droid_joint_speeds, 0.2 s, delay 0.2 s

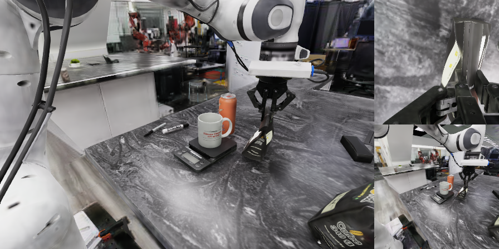R joints -3 11 -16 -99 3 108 -39, 580 -192 135, -3 1 -100, -30 96 2, 16. Camera 9 -376 397, 66 60 -45, 65 -76 -4

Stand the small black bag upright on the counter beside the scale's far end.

[0.00, 0.00, 0.00, 0.01, 0.00, -0.02, 0.00, 1.00]
